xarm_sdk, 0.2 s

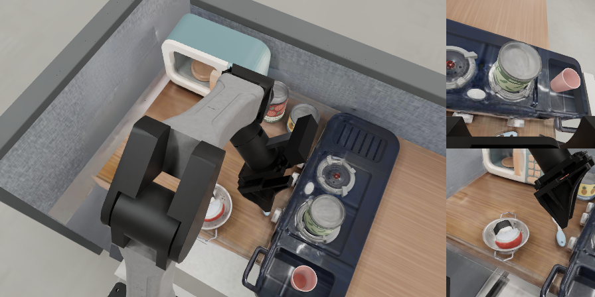R 294 -80 78, -17 -72 -67, -94 -8 33, 46. Camera 64 -106 757, 37 20 -91, 48 -88 0
arm.set_servo_cartesian([294.0, -79.9, 77.7, 153.7, -41.7, -66.8])
arm.set_gripper_position(523)

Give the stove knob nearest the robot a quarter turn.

arm.set_servo_cartesian([301.7, -73.0, 72.5, 153.0, -40.7, -69.6])
arm.set_gripper_position(533)
